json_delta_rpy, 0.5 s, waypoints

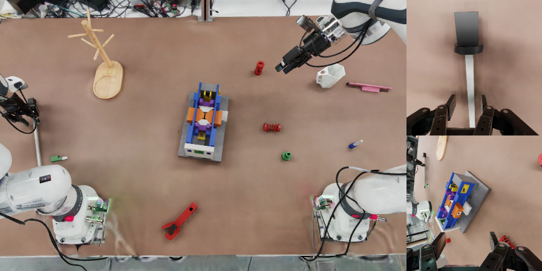R 449 -273 273, -26 64 -72, 36 -63 -69, 70. L 355 804 25, -25 -6 -97, 29 -96 -2, 43. Camera -86 22 1039, 34 0 -94, -1 -100 0

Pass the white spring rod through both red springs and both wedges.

{"right": {"position": {"x": 0.3, "y": 0.0, "z": -0.2}, "grip": 0.83}, "left": {"position": {"x": 5.5, "y": -2.5, "z": -3.9}, "rotation": {"roll": -1.1, "pitch": -2.1, "yaw": 0.8}, "grip": 0.30}}
